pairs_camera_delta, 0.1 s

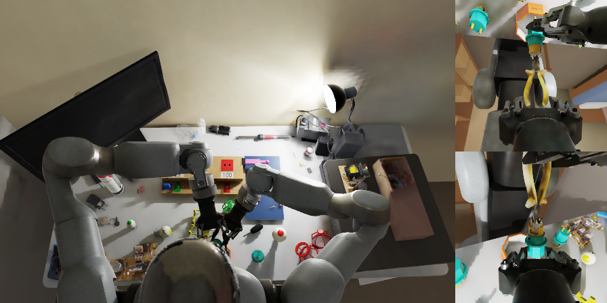R -42 330 1191, -53 81 25, -84 -54 -3, 34. L -33 311 1036, 20 97 13, 97 -21 7, 55. Camera 1305, 2 -44 -90

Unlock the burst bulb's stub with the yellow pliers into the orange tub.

R: position x=+0 y=+0 z=+0 grip=-34 | L: position x=-1 y=+0 z=+10 rotation rx=+0.0 ry=-0.2 rz=+0.1 grip=-42
